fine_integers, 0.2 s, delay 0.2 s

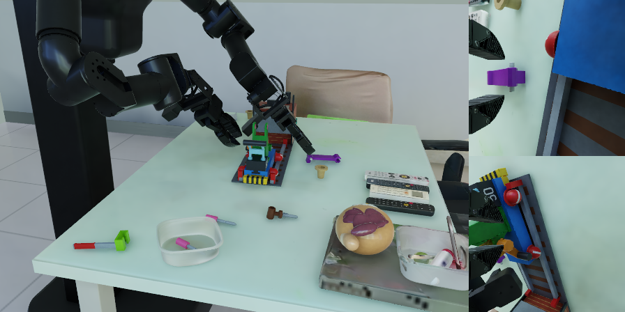R 302 77 116, 48 44 -76, -7 88 47, 30. L 503 237 51, 61 20 -77, -31 95 0, 49. Camera 648 -1114 556, -26 89 -37, 96 28 0
30177,7738,11643,723,25529,6637,3014,50305,23660,5110,-3787,24246,1392,4930

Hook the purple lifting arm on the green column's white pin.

30185,7718,11633,728,25534,6616,3115,51704,24030,4366,-3912,24075,1474,4892
